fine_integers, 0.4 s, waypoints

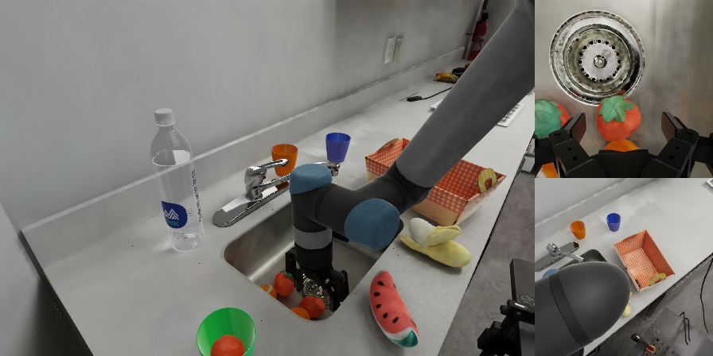R 481 63 -106, -14 1 -99, -99 -1 14, 82. Camera 250 454 457, 59 -62 -51, -73 -68 -1
48067,6291,-10573,21626,-21492,-1655,8219

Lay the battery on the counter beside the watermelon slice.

48278,6257,-9404,21630,-21488,-1636,8240
